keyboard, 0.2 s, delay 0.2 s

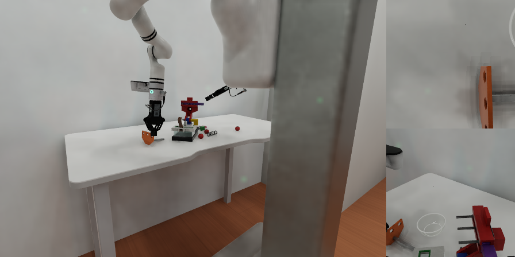R 77 92 994, -85 50 13, 19 8 98, 26. L -161 219 790, -8 99 -9, 69 12 71, 4. Camera 273, 0 24 97, 100 0 0

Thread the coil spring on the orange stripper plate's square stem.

R> d2 f1 i2 q3 l4 L> a2 r18 x4
